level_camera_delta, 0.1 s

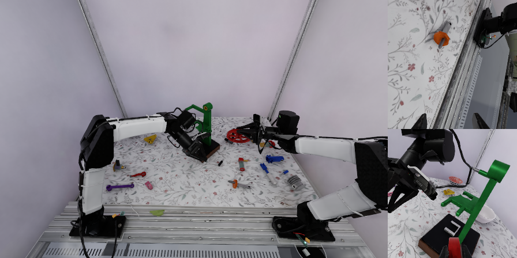R 202 415 492, -95 8 29, 25 -31 92, 12. L 29 503 400, 68 63 -38, 33 -73 -60, 43. Camera 666, -1 64 77, 100 2 0

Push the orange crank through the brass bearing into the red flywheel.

R510487529492505499488 L516505500518504490495
